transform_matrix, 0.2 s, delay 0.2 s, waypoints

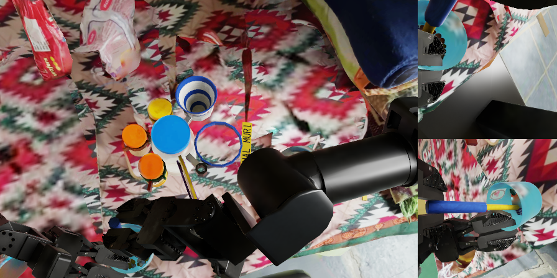R 281 143 195, 28 68 -68, -80 56 23, 19. L 216 175 67, -36 -61 -70, -82 57 -8, 7. Camera 158 6 865, 34 -8 -94, -23 -97 0
right matrix: -0.533 -0.799 0.278 0.281 -0.479 0.556 0.679 0.143 -0.697 0.229 -0.680 0.195; gripper: 0.019
left matrix: -0.452 -0.816 -0.360 0.216 -0.545 0.572 -0.613 0.175 0.706 -0.081 -0.704 0.067; gripper: 0.007

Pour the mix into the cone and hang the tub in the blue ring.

right matrix: -0.531 -0.799 0.281 0.269 -0.475 0.556 0.682 0.131 -0.701 0.229 -0.675 0.196; gripper: 0.000
left matrix: -0.456 -0.811 -0.365 0.216 -0.543 0.579 -0.608 0.174 0.705 -0.079 -0.705 0.067; gripper: 0.000
